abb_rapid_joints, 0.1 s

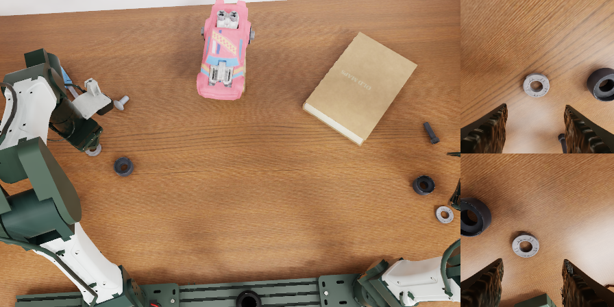R joints -56 95 58 -52 0 -26, 158 -474 64, 2 -2 -100, -49 -87 0, 58. L joints 16 116 87 -61 -1 56, 363 355 69, 0 1 -100, -63 -77 -1, 57. Camera 16 28 886, 33 -1 -94, -5 -100 -1
T_ROB_R: MoveAbsJ [-55.6,94.9,57.6,-52.0,0.0,-26.3], vmax, fine, tool0;
T_ROB_R: g_MoveTo 58.2;
T_ROB_L: MoveAbsJ [16.1,116.4,86.9,-60.8,-0.8,55.6], vmax, fine, tool0;
T_ROB_L: g_MoveTo 57.3;

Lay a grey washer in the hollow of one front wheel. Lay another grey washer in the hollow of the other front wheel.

T_ROB_R: MoveAbsJ [-54.7,96.5,51.8,-47.1,0.2,-25.4], vmax, fine, tool0;
T_ROB_R: g_MoveTo 57.1;
T_ROB_L: MoveAbsJ [16.8,118.5,81.7,-54.1,-0.8,56.9], vmax, fine, tool0;
T_ROB_L: g_MoveTo 56.4;
